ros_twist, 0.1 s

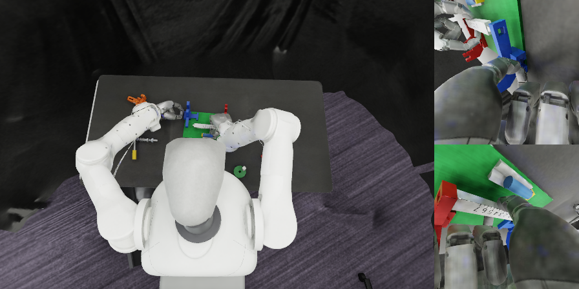R 457 -41 27, 6 26 -96, -99 10 -4, 17, tips -36 -86 194, -35 -110 193, -17 -77 100, 3 -78 93, 23 -84 83. L 524 101 30, -18 -71 -68, 89 17 -41, 0, tips -37 90 189, -37 96 189, -20 75 101, 1 77 96, 18 80 85. Camera -9 -42 1240, 30 -2 -95, -2 -100 1

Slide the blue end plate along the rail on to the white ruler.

right_twist: {linear: {x: 0.000, y: 0.000, z: 0.000}, angular: {x: 0.00, y: 0.00, z: 0.00}}
right_gripper: {position: 0.000}
right_thumb: {thumb_x: 0.000, thumb_y: 0.000, thumb_z: 0.000}
right_index: {index_x: 0.000, index_y: 0.000, index_z: 0.000}
right_middle: {middle_x: 0.000, middle_y: 0.000, middle_z: 0.000}
right_ring: {ring_x: 0.000, ring_y: 0.000, ring_z: 0.000}
right_little: {little_x: 0.000, little_y: 0.000, little_z: 0.000}
left_twist: {linear: {x: -0.002, y: -0.010, z: -0.007}, angular: {x: 0.00, y: 0.00, z: 0.00}}
left_gripper: {position: 0.000}
left_thumb: {thumb_x: 0.000, thumb_y: 0.000, thumb_z: 0.000}
left_index: {index_x: 0.000, index_y: 0.000, index_z: 0.000}
left_middle: {middle_x: 0.000, middle_y: 0.000, middle_z: 0.000}
left_ring: {ring_x: 0.000, ring_y: 0.000, ring_z: 0.000}
left_little: {little_x: 0.000, little_y: 0.000, little_z: 0.000}
